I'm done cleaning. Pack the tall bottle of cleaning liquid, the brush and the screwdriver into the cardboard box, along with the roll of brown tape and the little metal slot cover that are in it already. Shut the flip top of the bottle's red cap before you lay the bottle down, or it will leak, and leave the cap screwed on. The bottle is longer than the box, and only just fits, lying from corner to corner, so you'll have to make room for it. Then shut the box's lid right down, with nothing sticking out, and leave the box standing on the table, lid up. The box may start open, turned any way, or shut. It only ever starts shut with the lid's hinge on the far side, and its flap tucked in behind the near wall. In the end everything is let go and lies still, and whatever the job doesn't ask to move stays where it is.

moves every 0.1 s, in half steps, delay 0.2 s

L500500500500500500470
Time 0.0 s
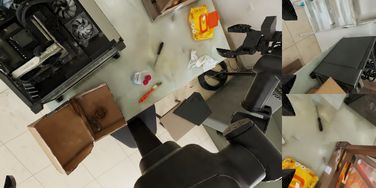C605 R633655300452583528551501586106e652627204 L397656166498559581600499503105e476603082

L500500500500500500470
L500500500500500500474
L500500500500500500487
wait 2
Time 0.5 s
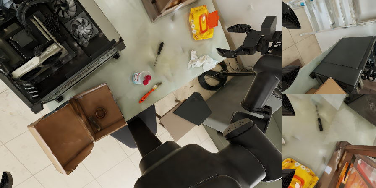C605 R633655300452583528551501586106e652627204 L397656166498559581600499503075e476603082

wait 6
L502496513503500499500e497502501
L507482551509500497500e491508508
L516460600521500494500e480516515
L533440643529500488500e472524522
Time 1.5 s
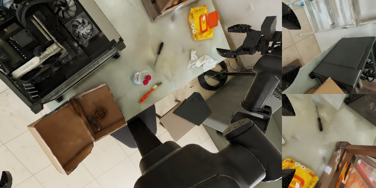C605 R633655300452583528551501586106e652627204 L397655170498557582600498504075e475604083

L559426668531504483500e465528531
L588412682528510478500e456530538
L620406682525514475500e452530543
L654406668519522475500e451526547
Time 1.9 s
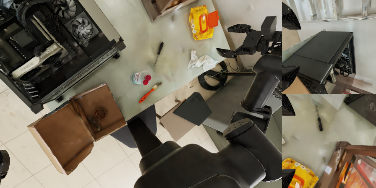C605 R633655300452583528551501586106e652627204 L407641202504538592599484502075e469609088

L686416640510528476500e450520549
L704426604500534479500e450514549
L712442567494538485500e453510548
L703460530489538494500e457504543
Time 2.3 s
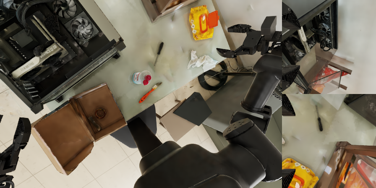C605 R633655300452583528551501586106e652627204 L442624230526529592593466485075e459613097

L685478501487536502500e462500538
L651490482487532506500e469498532
L611498477489526507500e477498524
L564500483494516504500e487498515
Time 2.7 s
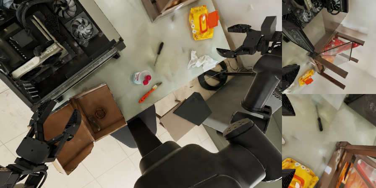C605 R633655300452583528551501586106e652627204 L478619232547536580586462466075e452613104

L526500492499506502500e496500505
L505502497
hold
hold
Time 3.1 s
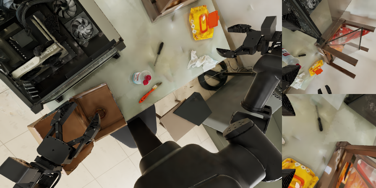C605 R633655300452583528551501586106e652627204 L486619230552539576585463461075e450613106

hold
L502502501e497498501
L506512502496500501500e494500506
L513528504491500501500e491502514
L519542506489502503500e487504521
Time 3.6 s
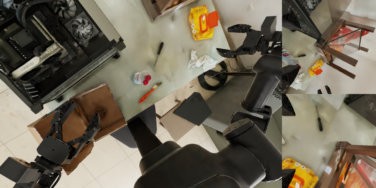C605 R633655300452583528551501586106e652627204 L486620230552540576585463462075e450614107

L523556506486502504500e486506525
L527568502483504507500e484506529
L532578498480504510500e483506534
L532586493479504514500e480504536
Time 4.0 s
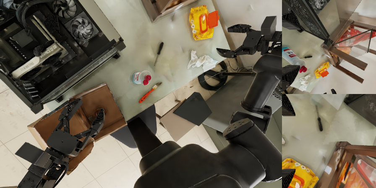C605 R633655300452583528551501586106e652627204 L491631231551549571585462465075e447614111

L535592484476508515500e479504537
L529598476475508517500e481502538
L525600468476508522500e482500536
L517602459475510525500e480496536
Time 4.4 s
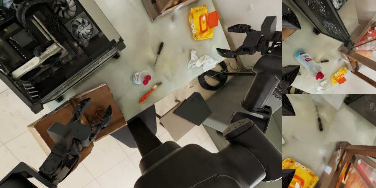C605 R633655300452583528551501586106e652627204 L497649229547565560589467467075e444615118

L512598451475510525500e480494536
L500592448476510528500e484494530
L494586441478512529500e485492527
L488578441481512527500e486490523
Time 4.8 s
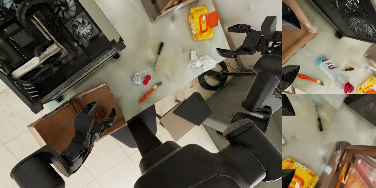C605 R633655300452583528551501586106e652627204 L498669220535582545592479467075e440614124

L481570443482510528500e487490519
L477558446485510527500e488490517
L478546451488510523500e490490511
L478536459490508518500e493492508
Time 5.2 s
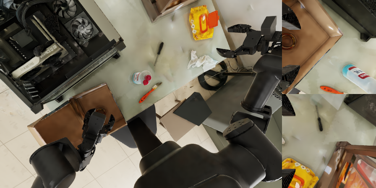C605 R633655300452583528551501586106e652627204 L495683208521592533592493462075e438613129

L482526471492506512500e494494506
L487516483495504509500e496496505
L492508493e497498501
L497504497
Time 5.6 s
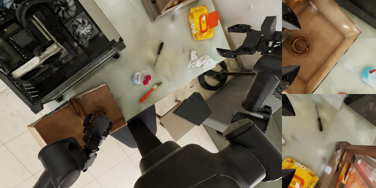C605 R633655300452583528551501586106e652627204 L492689202513595527591499458075e437612130

L496502499
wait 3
L497508501e501500498
L498526506500496500500e505506497
L499548510e509516499
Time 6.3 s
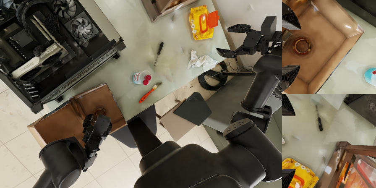C605 R633655300452583528551501586106e652627204 L491690203512596527591500458075e437613131

L501568509499496497500e515522499
L503580505e518526497
L504582499e518526497
L506574494498502499500e518524497
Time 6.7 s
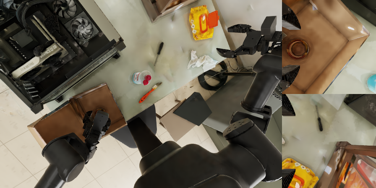C605 R633655300452583528551501586106e652627204 L490702205512595528592500460075e439616131

L507560492498504499500e515518499
L507538492e509512499
L506516496e504506499
L505504497
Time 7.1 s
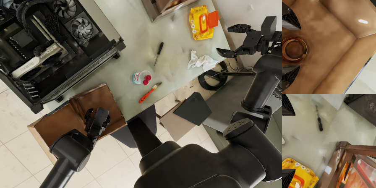C605 R633655300452583528551501586106e652627204 L491714204512596527591500458075e442619130

hold
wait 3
L502504501
L501510503
L500512500
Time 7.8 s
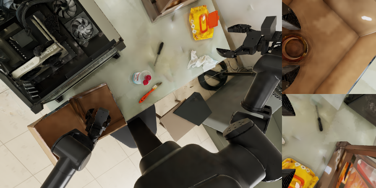C605 R633655300452583528551501586106e652627204 L491714204512595527591500458075e442620130

L500512500
L500512500
L503510499
L503510499
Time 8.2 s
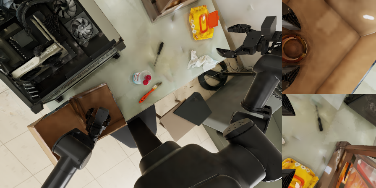C605 R633655300452583528551501586106e652627204 L491717204513596527591500458075e443620131

L502512501
L500512500
L500512500
L500500500
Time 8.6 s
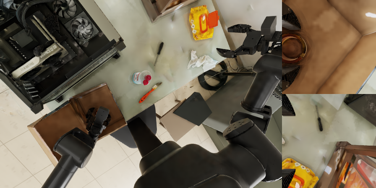C605 R633655300452583528551501586106e652627204 L491718205513595527591500458076e443621131

L500500500
hold
hold
hold
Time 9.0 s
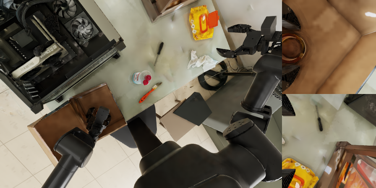C605 R633655300452583528551501586106e652627204 L492719205513595527591500458076e443621131

L500492500500500500495
L500482500500500500495
L499484502502500501468
L497492503502500501470
L500496500500500500478
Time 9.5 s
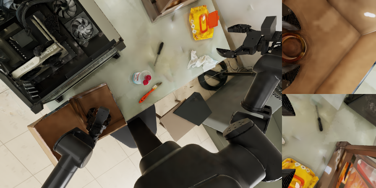C605 R633655300452583528551501586106e652627204 L492717205513595527591500458066e443621131

L500498500500500500487
L499498502502500501487
L501498503502502501487
L501458498
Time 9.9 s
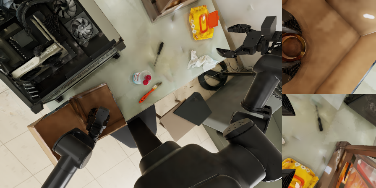C605 R633655300452583528551501586106e652627204 L491716205512595527591500458058e442620131

L499418497
L495396509
L493396508
L494396506
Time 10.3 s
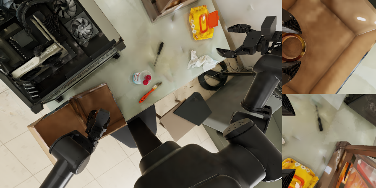C605 R633655300452583528551501586106e652627204 L492704203513596526591499458058e440617131

L491396508
L493438508e479470514
L492480510e487480508
hold
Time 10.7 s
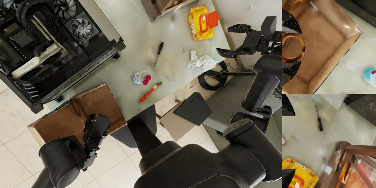C605 R633655300452583528551501586106e652627204 L491686204513595527591500458058e437613132

hold
hold
L503500505e499500504
L512500516501500496490e497502516
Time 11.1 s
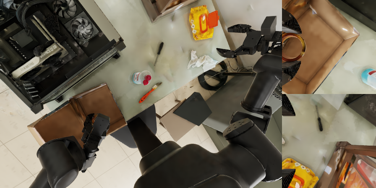C605 R633655300452583528551501586106e652627204 L491686204513595527591500458058e436611133

L521500532501500492490e496504532
L527500547501500492490e494504551
L530500556502502494490e491498566
L528500562501504496490e490490577
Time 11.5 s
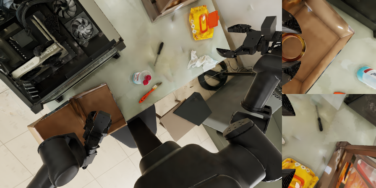C605 R633655300452583528551501586106e652627204 L496685211518594528590496457058e435611141

L520500561501506498490e490482581
L510500560499506502490e490472581
L499502554498504506490e491464579
L488504549499504508490e492458571
